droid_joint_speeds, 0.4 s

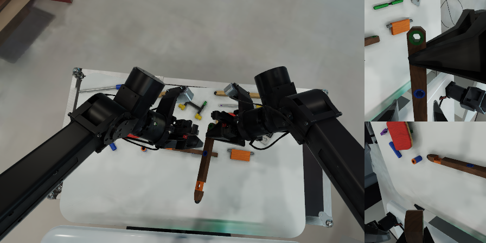R joints 20 108 84 -55 -42 29, 326 -62 187, -14 68 -72, -14 -73 -66, 12. L joints -32 106 84 -44 43 -32, 300 -16 215, -14 -74 -66, -7 -65 75, 30. Camera 226 3 759, 22 1 -98, 7 -100 0

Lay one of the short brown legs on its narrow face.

[-0.10, 0.00, 0.00, -0.38, 0.29, -0.53, 1.00, 0.00, 0.00, 0.00, 0.00, 0.00, 0.00, 0.65]
